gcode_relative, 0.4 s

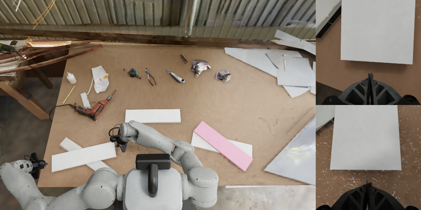R 297 240 63, -9 42 -90, 97 23 1, 0. L 188 674 63, 33 -10 -94, -92 -26 -30, 0. Camera -91 -15 1292, 49 -1 -87, -1 -100 1

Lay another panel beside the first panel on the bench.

T1 G91 G1 X-0.9 Y3.9 Z-20.5
T2 G91 G1 X1.5 Y-4.1 Z-20.9
